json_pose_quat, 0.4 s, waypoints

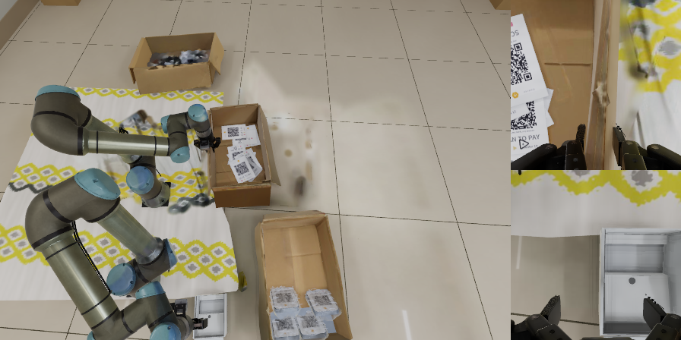R 255 -372 129, 0 0 -100, 100 2 0, 88. L 301 407 125, 0 0 -100, -100 -8 0, 31. Camera 513 -247 1218, 2 43 -90, 100 -5 0
{"right": {"position": [0.255, -0.372, 0.129], "rotation": [0.002, -0.699, -0.716, -0.001], "gripper": 0.088}, "left": {"position": [0.301, 0.407, 0.125], "rotation": [0.001, 0.735, -0.679, 0.000], "gripper": 0.031}}

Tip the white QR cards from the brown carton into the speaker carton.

{"right": {"rotation": [0.002, -0.698, -0.716, -0.002]}, "left": {"position": [0.301, 0.407, 0.149], "rotation": [0.001, 0.735, -0.678, 0.000], "gripper": 0.000}}
